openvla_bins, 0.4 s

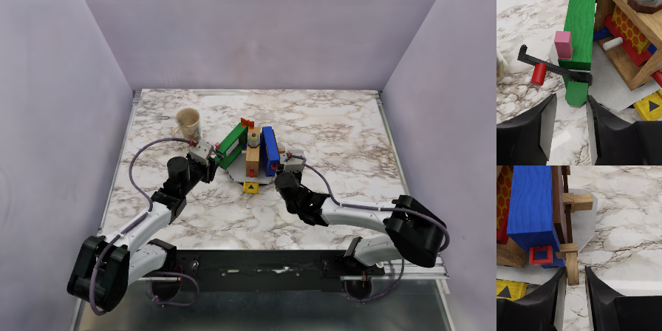R 122 24 955, -8 -64 77, 100 -5 7, 21. L -121 -15 940, 48 -60 64, 87 43 -24, 32. Camera 951, 1 -50 -87

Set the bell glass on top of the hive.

153 115 135 128 108 92 66 115 118 134 128 140 150 98
